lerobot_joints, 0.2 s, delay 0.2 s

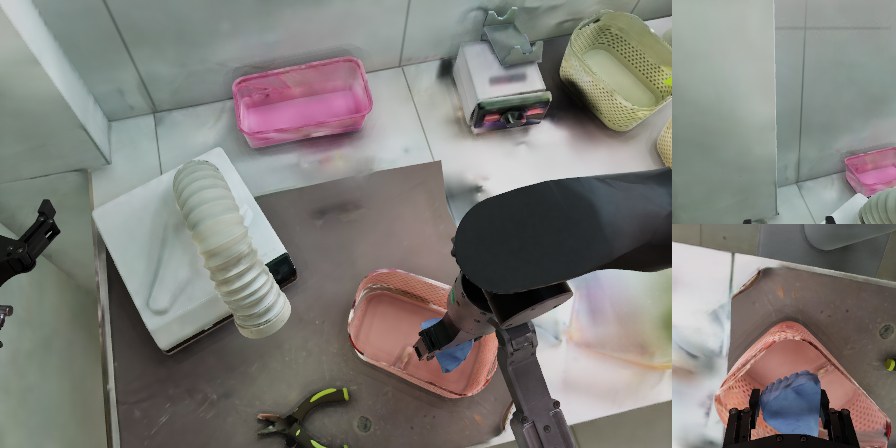R joints 114 35 -127 -125 -3 -14 59, 262 -110 90, -1 0 -100, -15 99 0, 53. L joints 5 13 -31 -125 -3 50 -45, 464 325 222, 92 -26 -28, -27 -96 2, 71. Camera 142 56 767, 40 -9 -91, -22 -98 0
{"right_j1.pos": 114.2, "right_j2.pos": 35.0, "right_j3.pos": -127.0, "right_j4.pos": -125.0, "right_j5.pos": -2.9, "right_j6.pos": -14.4, "right_j7.pos": 59.3, "right_grip.pos": 76, "left_j1.pos": 4.7, "left_j2.pos": 12.9, "left_j3.pos": -31.1, "left_j4.pos": -124.9, "left_j5.pos": -3.5, "left_j6.pos": 49.8, "left_j7.pos": -45.2, "left_grip.pos": 100}

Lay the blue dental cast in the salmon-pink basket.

{"right_j1.pos": 107.3, "right_j2.pos": 32.3, "right_j3.pos": -130.3, "right_j4.pos": -122.2, "right_j5.pos": -9.3, "right_j6.pos": -11.2, "right_j7.pos": 55.4, "right_grip.pos": 68, "left_j1.pos": 4.7, "left_j2.pos": 12.9, "left_j3.pos": -31.1, "left_j4.pos": -124.9, "left_j5.pos": -3.5, "left_j6.pos": 49.8, "left_j7.pos": -45.2, "left_grip.pos": 100}
